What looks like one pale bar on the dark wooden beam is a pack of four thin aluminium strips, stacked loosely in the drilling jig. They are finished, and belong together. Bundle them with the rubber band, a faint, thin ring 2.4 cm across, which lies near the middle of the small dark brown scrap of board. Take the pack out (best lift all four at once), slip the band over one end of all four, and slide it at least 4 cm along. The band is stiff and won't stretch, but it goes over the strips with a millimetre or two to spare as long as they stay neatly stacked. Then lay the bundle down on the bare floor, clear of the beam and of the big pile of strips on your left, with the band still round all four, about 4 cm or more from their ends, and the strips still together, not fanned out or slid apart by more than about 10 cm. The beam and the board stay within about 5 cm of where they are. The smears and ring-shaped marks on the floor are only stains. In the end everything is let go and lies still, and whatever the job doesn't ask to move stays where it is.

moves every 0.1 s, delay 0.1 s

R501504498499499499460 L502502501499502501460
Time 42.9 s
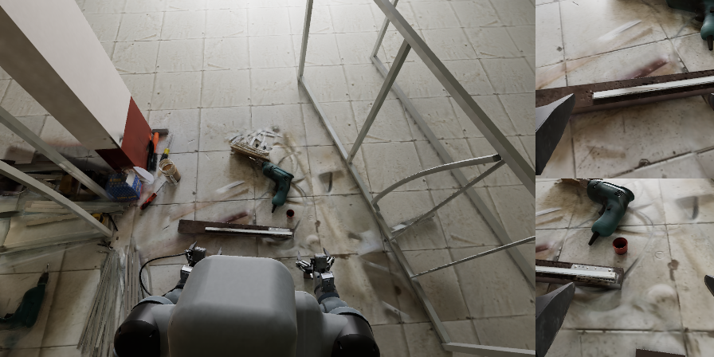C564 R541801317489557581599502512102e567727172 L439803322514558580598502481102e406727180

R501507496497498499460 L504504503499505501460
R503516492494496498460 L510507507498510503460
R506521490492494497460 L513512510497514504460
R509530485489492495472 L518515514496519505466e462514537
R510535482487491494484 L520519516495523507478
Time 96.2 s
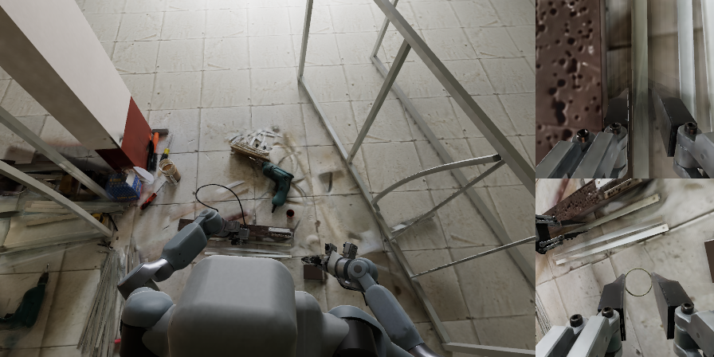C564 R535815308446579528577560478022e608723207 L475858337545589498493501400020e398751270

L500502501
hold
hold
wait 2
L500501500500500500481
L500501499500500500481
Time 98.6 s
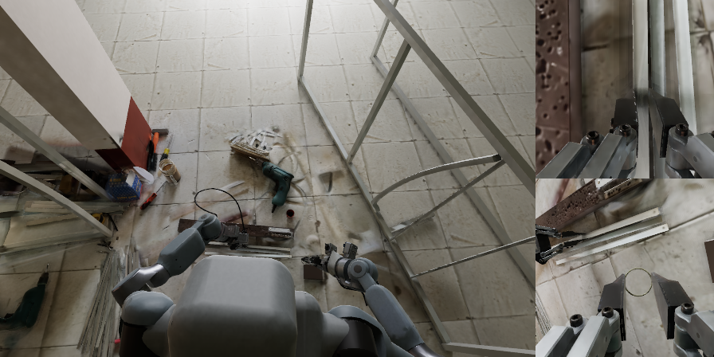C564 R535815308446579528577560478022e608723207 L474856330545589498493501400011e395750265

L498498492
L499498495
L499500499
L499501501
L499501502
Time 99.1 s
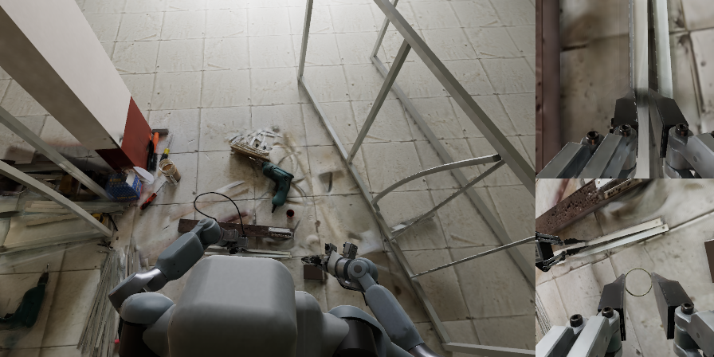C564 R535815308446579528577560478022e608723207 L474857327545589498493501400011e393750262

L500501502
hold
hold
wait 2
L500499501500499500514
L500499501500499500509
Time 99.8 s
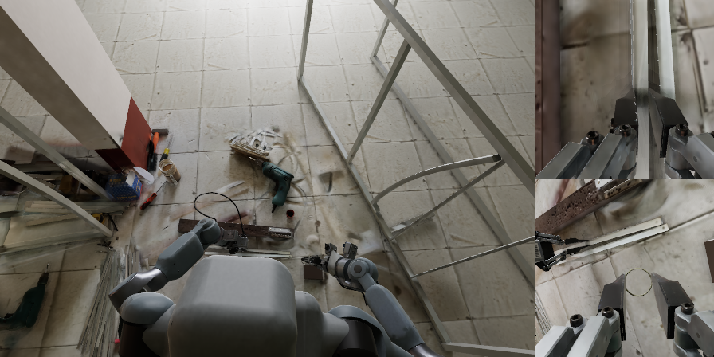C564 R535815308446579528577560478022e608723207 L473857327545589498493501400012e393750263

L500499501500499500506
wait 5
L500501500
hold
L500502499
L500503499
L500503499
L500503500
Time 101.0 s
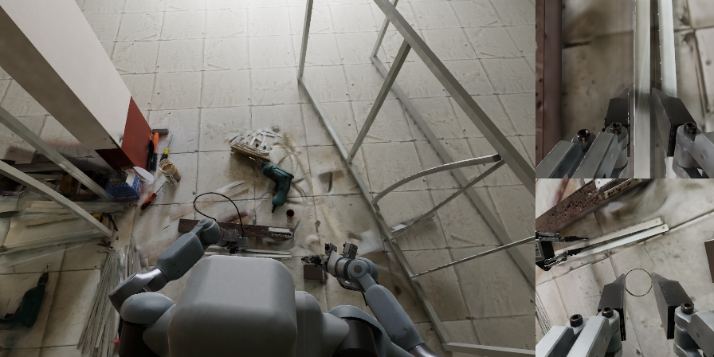C564 R535815308446579528577560478022e608723207 L473858327545589498494501400019e394750262

L500502500
hold
hold
hold
L500501500500501500482
L500501500500501500482
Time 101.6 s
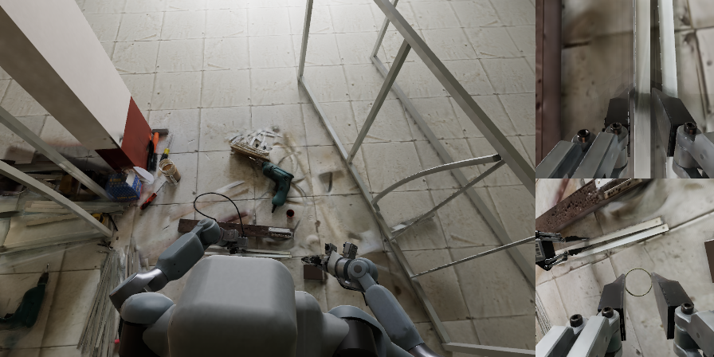C564 R535815308446579528577560478022e608723207 L474858327545589498494501400015e394751262

L499501500500500500490
L499501499500500500490
L499501499500500500490
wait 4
L499499499
L499498499
L500495498
L500492498
L502492495500499500490
L504494493
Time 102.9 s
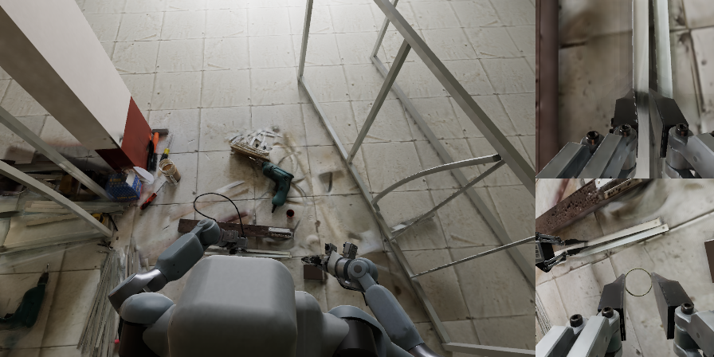C564 R535815308446579528577560478022e608723207 L473857326545589498494501400011e393750262

L506496490500498499490
L505496490
L504497492500498500490
L503498496
L503499499
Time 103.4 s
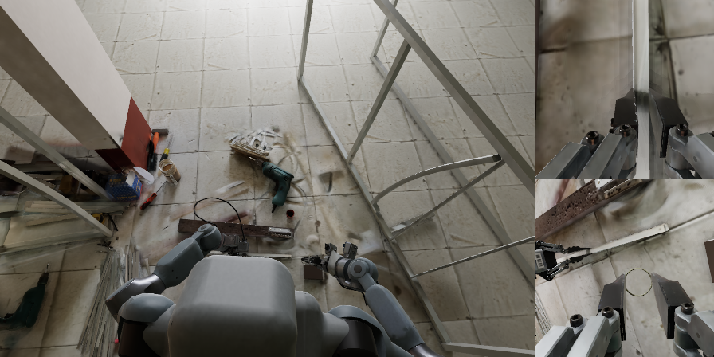C564 R535815308446579528577560478022e608723207 L475857321544590499497501400011e392750258

L502501501
L502501502
L502501501
hold
hold
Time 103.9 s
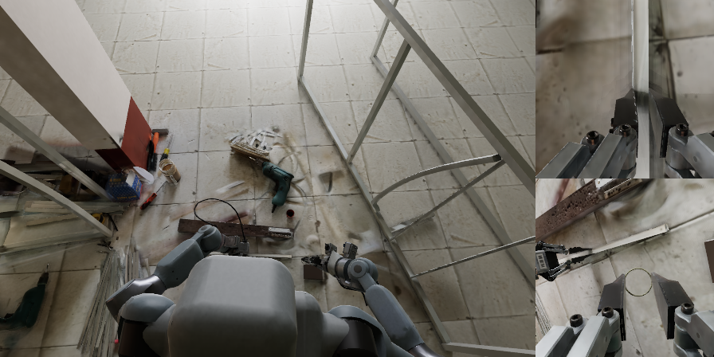C564 R535815308446579528577560478022e608723207 L475857321545590499497501400012e392751257

hold
hold
L501500501501500499514
L501500501501500499508
L500500500500500500506
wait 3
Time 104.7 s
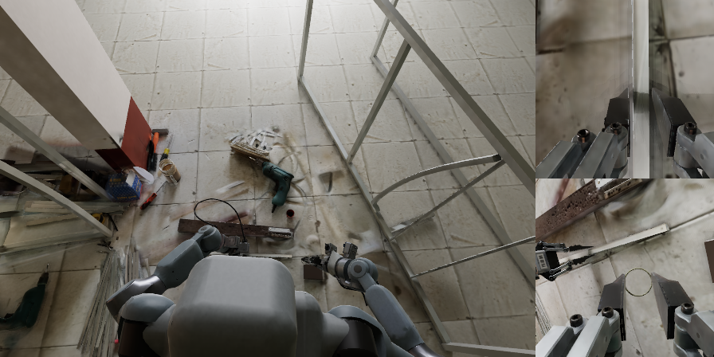C564 R535815308446579528577560478022e608723207 L475858321545589500497501400019e392751257

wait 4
L500501500
L500502500
L500503500
L499503500
L499502501
L499502501
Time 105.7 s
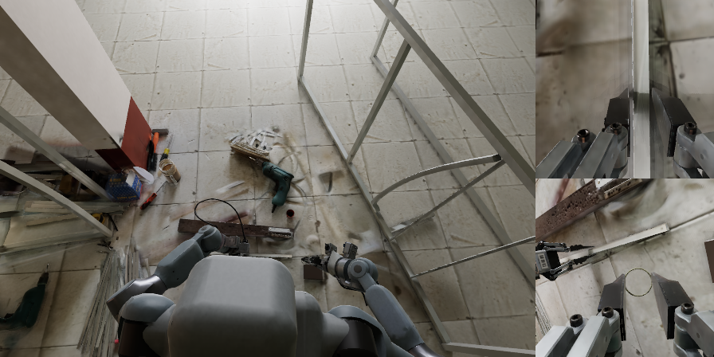C564 R535815308446579528577560478022e608723207 L476858321545589500497501400019e393751257

L499502500
L498502500
L498501500
L498501500
L498501500
L499501500
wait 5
L499501500500500500481
L499501500500500500481
L499501499500500500490
L498501499500500501490
L498501499500500501490
hold
hold
hold
hold
R499498501499501501500 L499498499
R498497502499502501500 L499496499
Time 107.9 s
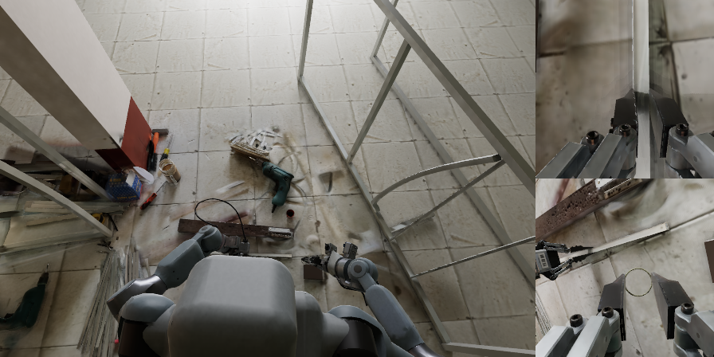C564 R535815308446579528577560478022e609723208 L476858321545589500497502400012e392751257

R496492505498504504500e512488510 L500490500
R493486507497507507500e516484513 L502484500
R493482507495508508500 L504475502
R488479508494510510500 L505470503
R489477512494512511500e509489508 L505467504
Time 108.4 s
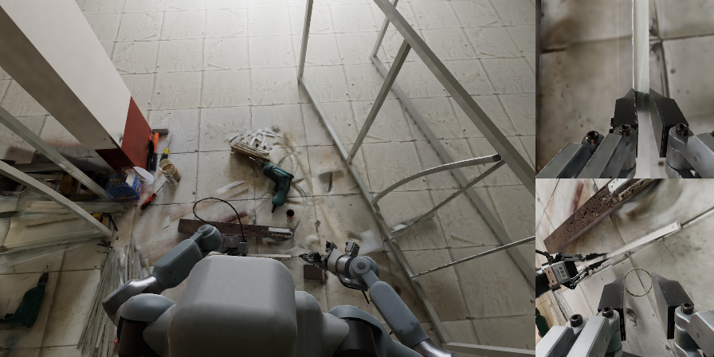C564 R532809310440574529566567465022e612719211 L474853320543590500497501400012e390749257

R488477511494513512500e513484510 L506467503
R489484507494511511500 L506467502
R486488504494511512500 L506467502
R489495502494510510500e500500500 L505469501500500495490
R492500502495509508500e502498502 L504471501500500493490
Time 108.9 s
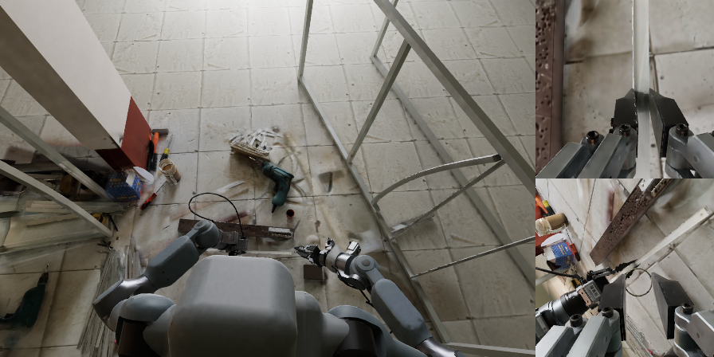C564 R525800315432564536540574446022e614717212 L474839321544590500497501400012e385746256

R495503500497506505500 L501476500500501491490
R496503499498504504500 L502478499501502489490
R498502499499502502500 L498483498500501487490
R500502499e505495506 L498485497500501485490
Re507493509 L495488498500500485490
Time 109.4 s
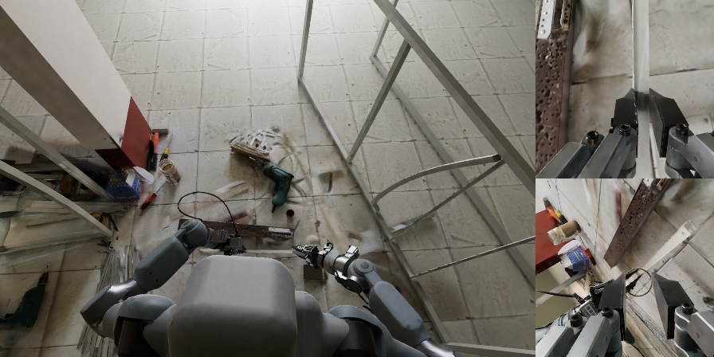C564 R523800316430560540530574440022e614717212 L475830319560580498495501400012e380742252

L495489498500500485490
L495491499500500488490
L495493499499500490490
L498493500500500493490
Re506494508 L499495501500500495490
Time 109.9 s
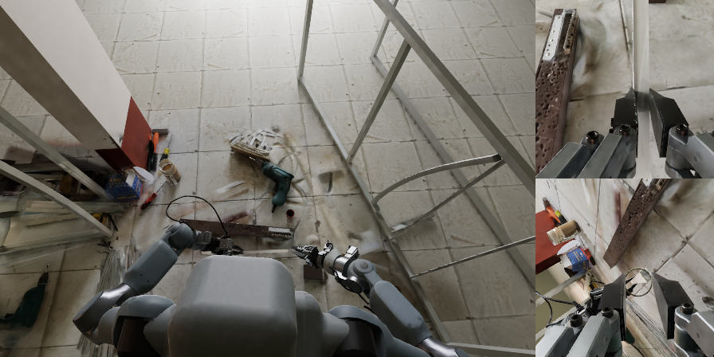C564 R523800315430560539530574440022e615715213 L472826317575566496495500400012e377741247

Re506494508 L502494502500500497490
L501495503
L503495503
L503494503
L503494503
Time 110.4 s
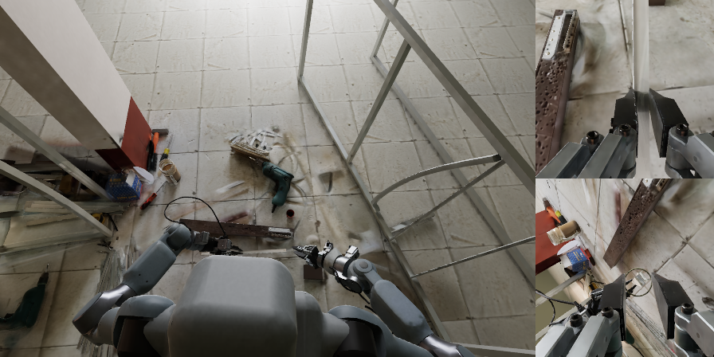C564 R523800315430560539530574440022e617714215 L472826317576564496495500400012e377741247

L503495502
L502497502
L501498501
hold
hold
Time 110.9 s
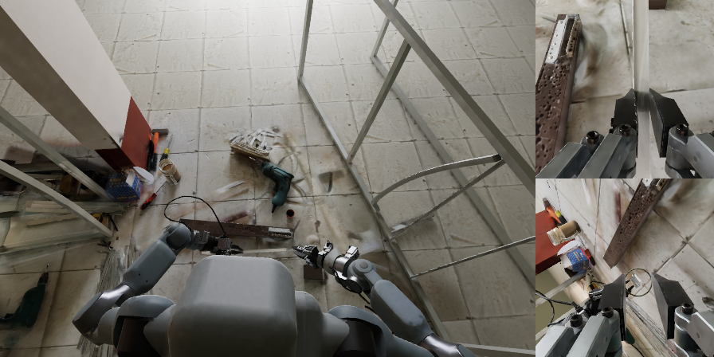C564 R523800315430560539530574440022e617714215 L472825317577564496495500400012e377741247

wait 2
R498501500
R497501500
R495502501
R493503501
R492503501
R493503501e499504505
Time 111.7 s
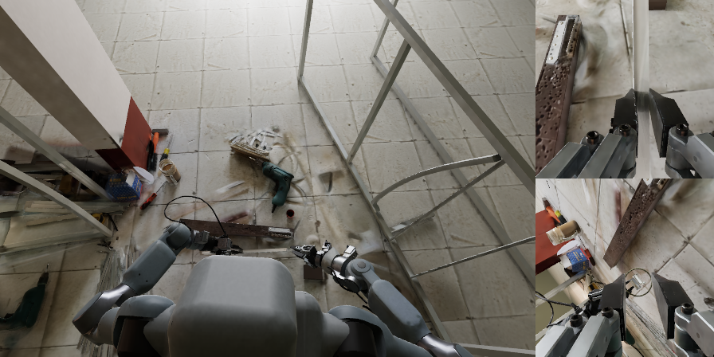C564 R521801316431560539530574440022e616716215 L472825317577564497495500400012e377741247

R495502501e501502506
R497502500
hold
hold
hold
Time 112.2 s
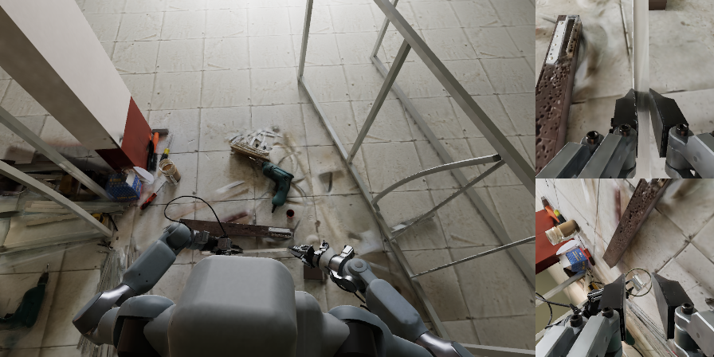C564 R520802316430560539530574440022e616717216 L472825317577564497495500400012e377741247

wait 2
R498501500
R497501500
R496502500
R496502500
R495502500
R495502500
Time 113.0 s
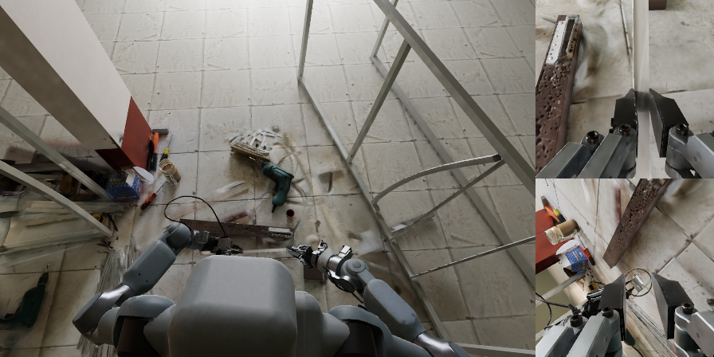C564 R518803316431560539530574440022e615719216 L472825317577564497495500400012e377741247

R495502500
R496502500
R496502500e500502504
R494503500
R493503499
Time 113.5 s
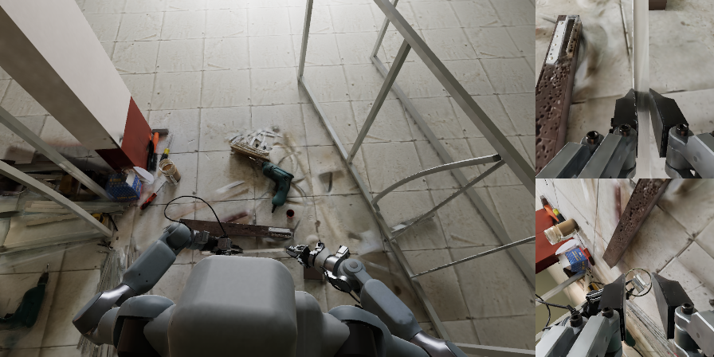C564 R516804317431560540530574440022e613721217 L472825317577564497495500400012e377741247

R491504500
R490504500
R487506500
R484507500
R482507500
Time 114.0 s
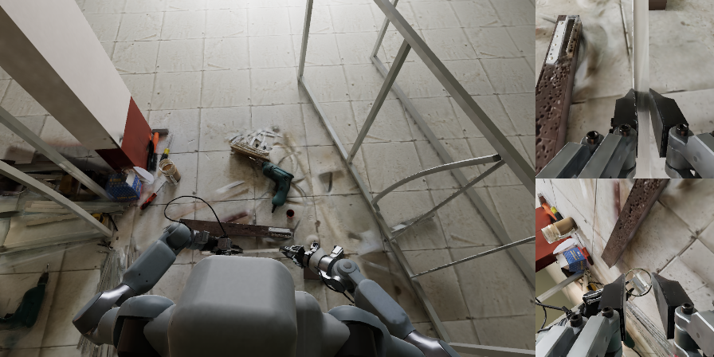C564 R511806317431560540530574440022e611725217 L472825317577564497495500400012e377741247

R482507500
R483508500
R484508500
R488505500
R492503500
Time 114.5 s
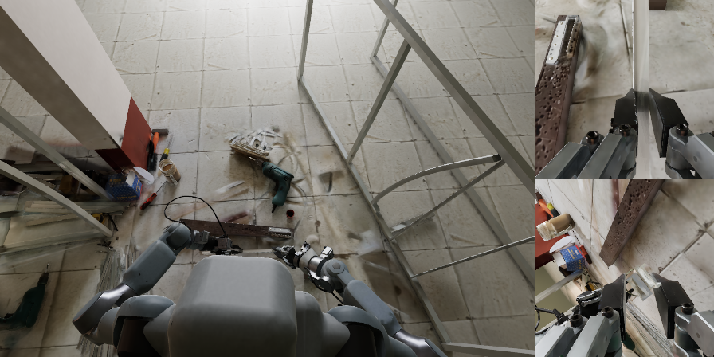C564 R502810317431560539530574440022e605732218 L472825317577564497495500400012e377741247

R496502500
hold
hold
hold
hold
R500500500500500500527
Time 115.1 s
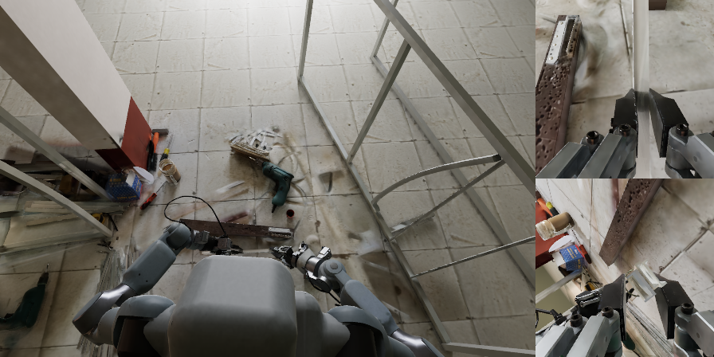C564 R501810317430560539530574440022e604734218 L472825317577564497495500400012e377741247

R500500500500500500527
R500500500500500500520
R500500500500500500506
hold
hold
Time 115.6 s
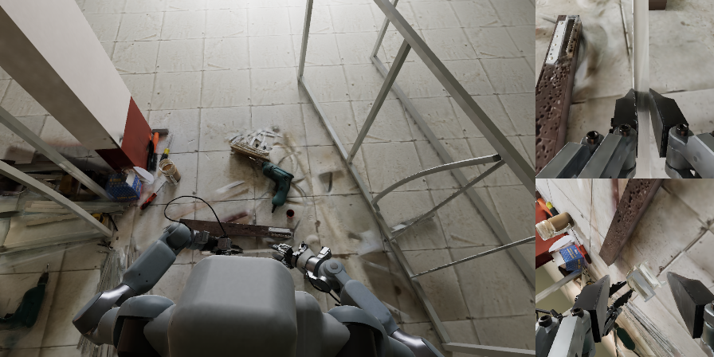C564 R501810317430560539530574440049e604733218 L472825317577564497495500400012e377741247

hold
R503498499
R506495497
R513489494
R517485491
R523480488 L500504500501500501490
R525477485 L500508500501500503490
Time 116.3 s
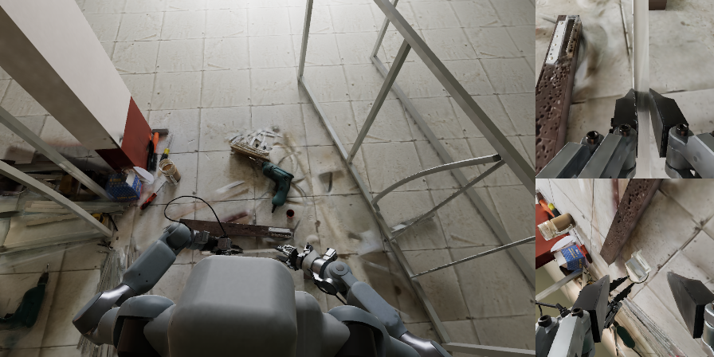C564 R506806314431560540530574440049e609727216 L472825317577564497495501400012e377741247

R523479486 L501517500500500507490
R519482487 L502524500500500509490
R514487491 L502528501501500511490
R509491494 L500534501501500513490
R504495497 L501535501500500514490
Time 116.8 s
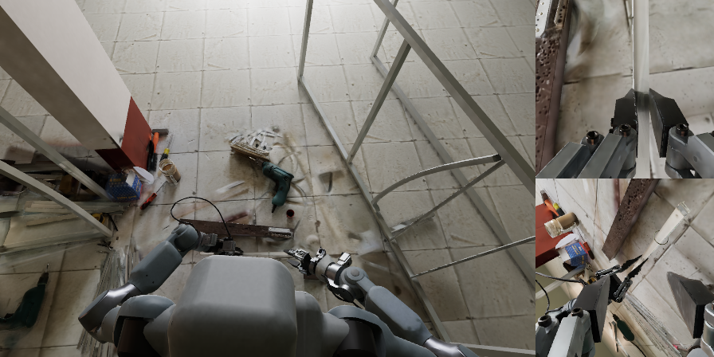C564 R516798309431560540530574440049e618711215 L472836317566575498495501400012e380743249

R501497499 L501535501500500514490
L501531501501500512490
L500529500501500510490
L499524500500500507490
L499520501500500505490
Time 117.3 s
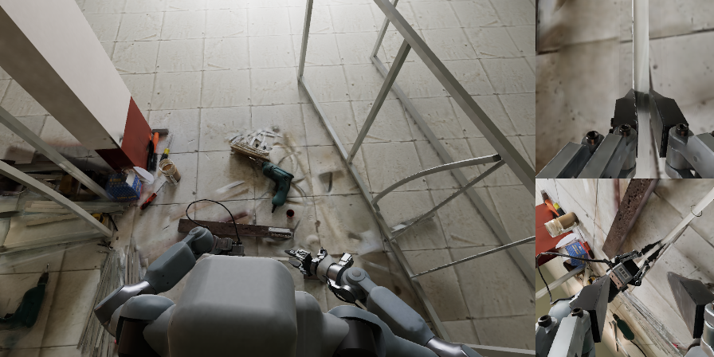C564 R517797308431560539530574440049e619709215 L472852317549587498494501400012e387748252

L498514502500499503490
L499510501
L498506502
L499505502
L499503502
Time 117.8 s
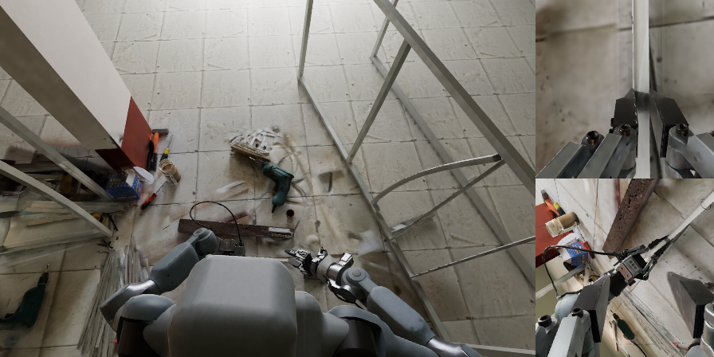C564 R517797308431560539530574440049e619709215 L472857317546589498495501400012e389750254

L499502501
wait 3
L499501501500500501526
L500500501500500501526
L498495500500500500522
L495491500500500500506
